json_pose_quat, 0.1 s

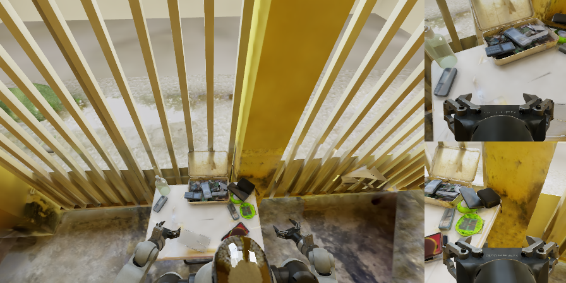R 296 -337 163, 78 21 -59, 26 -97 0, 102. L 344 283 159, 64 -24 -73, -41 -91 -7, 98. Camera -52 56 1333, 65 -4 -76, -9 -100 -3
{"right": {"position": [0.296, -0.337, 0.163], "rotation": [0.060, -0.884, -0.117, -0.448], "gripper": 0.102}, "left": {"position": [0.344, 0.283, 0.159], "rotation": [0.045, 0.906, -0.211, 0.364], "gripper": 0.098}}

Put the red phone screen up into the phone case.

{"left": {"position": [0.354, 0.258, 0.156], "rotation": [0.044, 0.909, -0.239, 0.339], "gripper": 0.097}}
